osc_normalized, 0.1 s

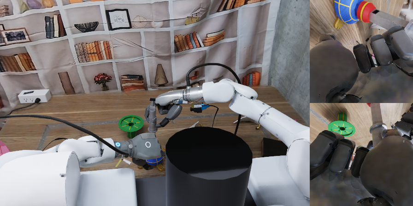R 502 3 193, -27 43 -86, -79 -61 -5, 22, tips -30 -157 225, -30 -190 228, -7 -148 128, 12 -151 122, 32 -151 116. L 420 -1 85, 42 -21 -88, 33 -87 36, 54, tips -47 138 233, -47 201 233, -12 147 136, 10 150 133, 29 151 125. Camera -204 71 813, 80 -8 -59, -10 -99 0

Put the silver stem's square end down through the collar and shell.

[-0.001, -0.001, -0.016, 0.000, 0.000, 0.000, 1.00, 0.000, 0.000, 0.000, 0.000, 0.000, 0.000, 0.000, 0.000, 0.000, 0.000, 0.000, 0.000, 0.000, 0.000, 0.000, 0.000, 0.000, 0.000, 0.000, 0.000, 0.000, -0.16, 0.000, 0.000, 0.000, 0.000, 0.000, 0.000, 0.000, 0.000, 0.000, 0.000, 0.000, 0.000, 0.000, 0.000, 0.000]
